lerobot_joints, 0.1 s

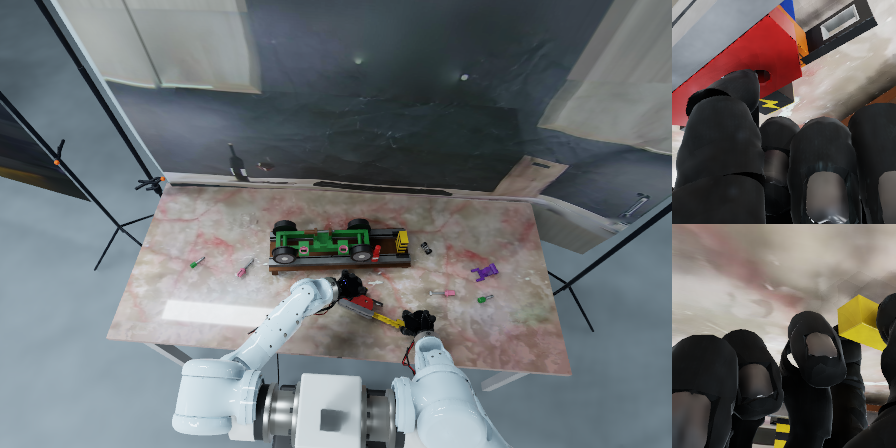R joints -123 -52 78 -112 -62 19 3, 316 -233 23, 14 48 -87, -92 38 6, 13, tips -24 -129 201, -1 -152 184, -6 -127 125, 12 -123 117, 18 -112 91. L joints 78 -78 -52 -88 80 -22 -24, 391 -76 50, -25 -44 -86, 86 -51 1, 0, tips 13 143 198, 14 135 183, 4 121 123, 13 120 110, 29 119 94. Camera -91 -23 1274, 54 3 -84, 5 -100 0
{"right_j1.pos": -123.0, "right_j2.pos": -51.8, "right_j3.pos": 78.3, "right_j4.pos": -111.6, "right_j5.pos": -61.8, "right_j6.pos": 18.7, "right_j7.pos": 3.5, "right_grip.pos": 14, "right_thumb_x.pos": -24.2, "right_thumb_y.pos": -129.1, "right_thumb_z.pos": 200.9, "right_index_x.pos": -1.4, "right_index_y.pos": -152.0, "right_index_z.pos": 184.3, "right_middle_x.pos": -6.5, "right_middle_y.pos": -127.1, "right_middle_z.pos": 124.6, "right_ring_x.pos": 12.3, "right_ring_y.pos": -123.0, "right_ring_z.pos": 116.7, "right_little_x.pos": 18.3, "right_little_y.pos": -112.1, "right_little_z.pos": 91.2, "left_j1.pos": 77.7, "left_j2.pos": -78.0, "left_j3.pos": -52.3, "left_j4.pos": -87.6, "left_j5.pos": 80.5, "left_j6.pos": -22.2, "left_j7.pos": -23.6, "left_grip.pos": 0, "left_thumb_x.pos": 13.1, "left_thumb_y.pos": 142.8, "left_thumb_z.pos": 198.4, "left_index_x.pos": 13.7, "left_index_y.pos": 135.2, "left_index_z.pos": 183.2, "left_middle_x.pos": 4.2, "left_middle_y.pos": 120.8, "left_middle_z.pos": 123.3, "left_ring_x.pos": 12.6, "left_ring_y.pos": 119.8, "left_ring_z.pos": 109.9, "left_little_x.pos": 28.6, "left_little_y.pos": 118.6, "left_little_z.pos": 94.3}

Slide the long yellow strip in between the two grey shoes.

{"right_j1.pos": -122.7, "right_j2.pos": -51.9, "right_j3.pos": 78.1, "right_j4.pos": -111.7, "right_j5.pos": -62.0, "right_j6.pos": 18.9, "right_j7.pos": 3.8, "right_grip.pos": 0, "right_thumb_x.pos": -24.5, "right_thumb_y.pos": -129.2, "right_thumb_z.pos": 200.9, "right_index_x.pos": -1.7, "right_index_y.pos": -152.4, "right_index_z.pos": 184.6, "right_middle_x.pos": -6.6, "right_middle_y.pos": -127.1, "right_middle_z.pos": 124.5, "right_ring_x.pos": 12.3, "right_ring_y.pos": -123.0, "right_ring_z.pos": 116.7, "right_little_x.pos": 18.3, "right_little_y.pos": -112.1, "right_little_z.pos": 91.2, "left_j1.pos": 77.8, "left_j2.pos": -77.9, "left_j3.pos": -52.2, "left_j4.pos": -87.3, "left_j5.pos": 80.5, "left_j6.pos": -22.2, "left_j7.pos": -24.1, "left_grip.pos": 0, "left_thumb_x.pos": 12.9, "left_thumb_y.pos": 142.9, "left_thumb_z.pos": 198.5, "left_index_x.pos": 13.7, "left_index_y.pos": 135.3, "left_index_z.pos": 183.2, "left_middle_x.pos": 4.2, "left_middle_y.pos": 120.8, "left_middle_z.pos": 123.3, "left_ring_x.pos": 12.6, "left_ring_y.pos": 119.8, "left_ring_z.pos": 109.9, "left_little_x.pos": 28.4, "left_little_y.pos": 118.7, "left_little_z.pos": 94.2}
